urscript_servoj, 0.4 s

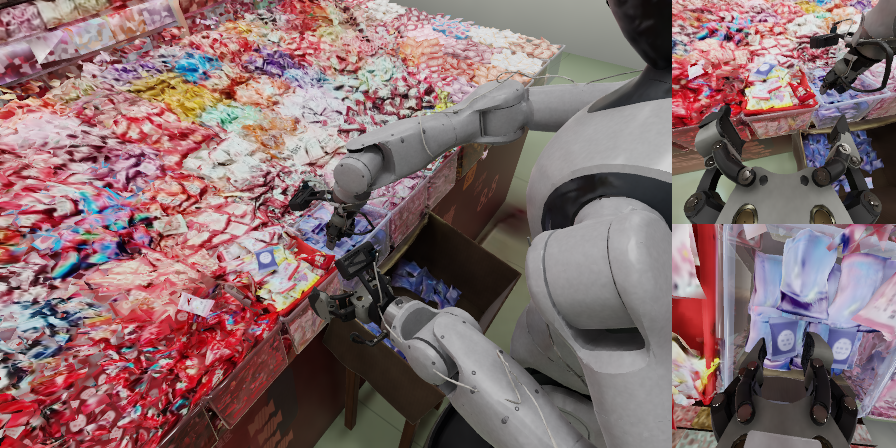R joints -8 -93 -4 -55 0 48 59, 497 59 124, 24 5 -97, 21 -98 0, 49. L joints 126 -66 -89 -136 72 7 -12, 358 232 242, 95 -17 -26, -18 -98 1, 121. Camera 41 650 882, 44 -58 -69, -79 -61 0
servoj([-0.1379, -1.6158, -0.0753, -0.9664, -0.0081, 0.8387, 1.0374]) # right
rq_move(150) # right
servoj([2.1991, -1.1504, -1.5594, -2.3772, 1.2556, 0.1205, -0.2163]) # left
rq_move(0) # left

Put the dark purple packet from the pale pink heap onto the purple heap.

servoj([-0.1002, -1.6038, -0.0687, -1.0018, -0.0009, 0.8645, 1.0697]) # right
rq_move(151) # right
